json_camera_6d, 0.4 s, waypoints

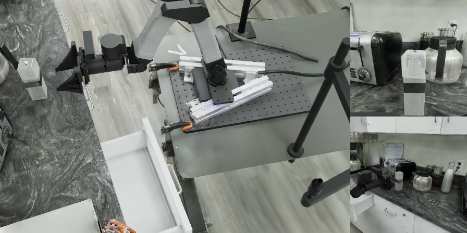R -352 -115 1335, -98 16 -11, -20 -82 54, 74. Camera 1334, 0 -54 -84
{"arm": {"position": [-0.352, -0.115, 1.335], "rotation": [0.007, -0.553, -0.833, -0.196, -0.818, 0.541], "gripper": 0.074}}

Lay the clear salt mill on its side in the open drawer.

{"arm": {"position": [-0.364, -0.126, 1.330], "rotation": [0.042, -0.548, -0.835, -0.162, -0.829, 0.536], "gripper": 0.074}}
